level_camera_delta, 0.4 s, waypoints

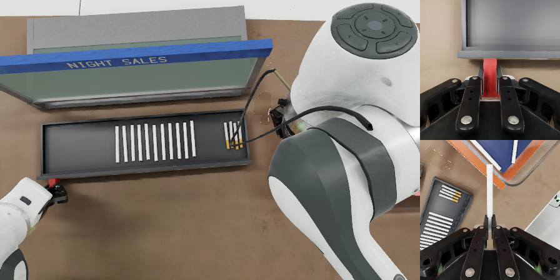R 161 587 69, 5 98 -19, 55 -19 -82, 7. L -383 833 3, -3 94 34, 100 0 8, 18. Camera 877, 2 99 15, 100 -2 0

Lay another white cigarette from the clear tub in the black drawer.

R389611528517439502493 L500500500500500500482
